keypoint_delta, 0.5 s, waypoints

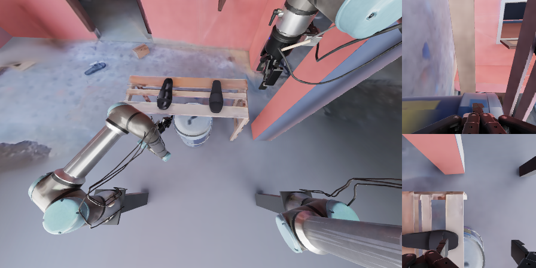R 225 368 376, -1 100 0, -7 0 -100, 88. L -232 882 510, 63 9 78, 6 -100 7, 0. Camera 1178, 0 92 38, 100 1 0

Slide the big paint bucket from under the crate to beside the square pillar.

R500500500500500495501500504 L514493447480494514480503514
